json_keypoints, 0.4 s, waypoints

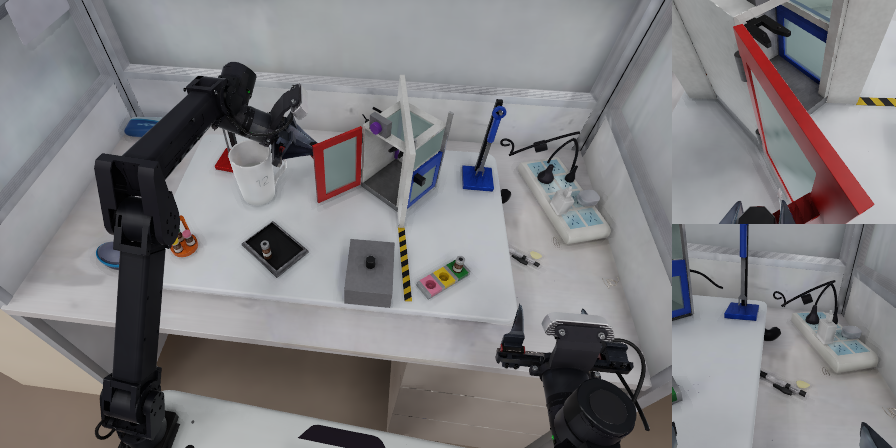R 243 -293 102, 100 2 -9, 3 -99 10, 88. L 519 141 136, 21 -83 -52, -97 -25 0, 17. Camera -110 -37 710, 61 13 -78, 18 -98 -2
{"right": {"points": [123.6, -295.2, 113.0, 241.7, -239.6, 96.6, 244.5, -346.8, 107.4]}, "left": {"points": [494.0, 240.0, 199.1, 501.5, 136.3, 136.4, 537.3, 145.5, 136.3]}}

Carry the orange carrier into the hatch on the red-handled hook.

{"right": {"points": [123.6, -295.2, 113.2, 241.7, -239.6, 96.9, 244.5, -346.8, 107.7]}, "left": {"points": [494.2, 239.8, 200.1, 495.4, 134.3, 137.6, 543.9, 146.9, 137.4]}}
